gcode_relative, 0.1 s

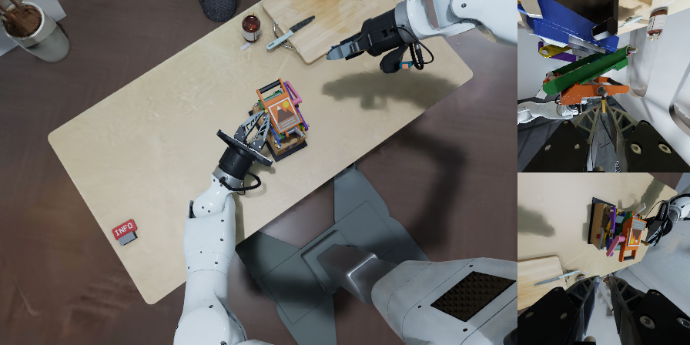R 540 -130 264, 38 56 -74, -17 82 54, 14. L 513 64 205, 44 -86 26, 89 46 3, 8. Camera 304 207 903, 14 -9 -99, -52 -85 0

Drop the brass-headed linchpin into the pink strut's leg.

T1 G91 G1 X0.0 Y0.0 Z0.0 A0.0 B0.0 C0.0 S12.9
T2 G91 G1 X-0.1 Y-0.4 Z-2.2 A0.2 B0.0 C-0.1 S0.0
